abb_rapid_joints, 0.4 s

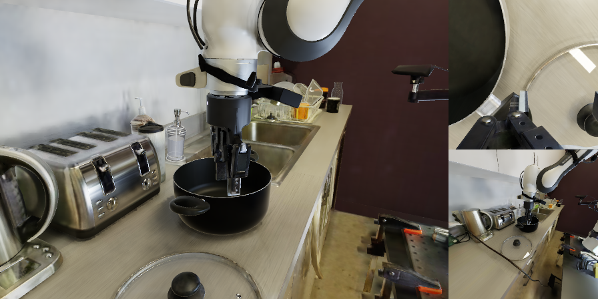R joints 22 6 1 -125 -1 133 -19, 508 215 167, 1 1 -100, -67 74 0, 58. Camera 327 646 396, 38 -87 -33, -92 -40 0
MoveAbsJ [21.9,5.6,1.0,-125.0,-1.0,132.6,-19.5], vmax, fine, tool0;
g_MoveTo 58.4;

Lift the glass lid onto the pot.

MoveAbsJ [26.1,15.3,3.3,-114.3,-2.3,130.5,-11.7], vmax, fine, tool0;
g_MoveTo 68.3;
